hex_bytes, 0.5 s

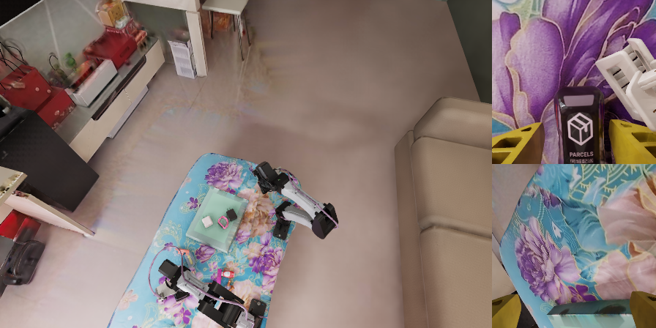R 70 1137 624, -30 80 51, 44 59 -68, 74. L -305 1246 115, -29 94 -17, -45 2 90, 46. Camera 1269, 0 84 54, 100 0 0

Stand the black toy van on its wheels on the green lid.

80080080080080080037D7FA7F180E80A7FC801925
